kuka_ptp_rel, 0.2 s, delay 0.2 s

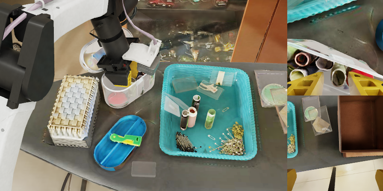R joints -13 77 98 -84 -6 -10, 275 -352 304, 47 1 -88, -1 -100 -1, 94. L joints -16 133 115 -73 19 87, 419 137 58, -9 -31 -95, -98 22 2, 27. Camera -124 -1 709, 60 12 -79, 18 -98 0

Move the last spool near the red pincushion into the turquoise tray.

R: GRIP(94.0)
L: PTP_REL {A1 -0.25, A2 0.20, A3 0.16, A4 0.13, A5 -0.20, A6 0.14}
L: GRIP(10.5)
